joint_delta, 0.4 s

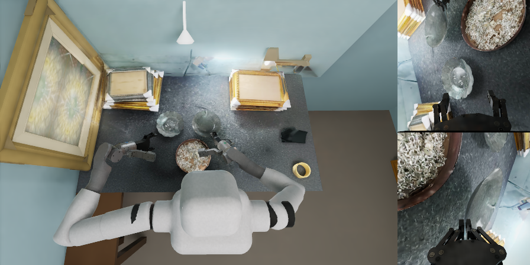R joints 18 36 -60 -107 -54 31 36, 424 -45 75, 66 33 -68, 61 30 74, 4. L joints 49 72 -33 -117 0 -17 -48, 351 278 198, 38 -55 -74, -77 25 -58, 72. Camera 58 34 1259, 31 0 -95, -2 -100 -1

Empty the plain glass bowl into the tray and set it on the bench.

R502458472593449508443496
